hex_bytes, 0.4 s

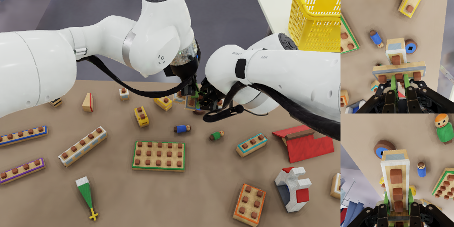R 87 666 585, -50 83 26, -11 24 -96, 32. L 71 616 574, 27 96 11, 11 -14 98, 14. Camera 778, 0 78 62, 100 0 0

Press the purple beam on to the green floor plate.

83280981C7FB808801FFF7FC7BF7D5676808868FFF
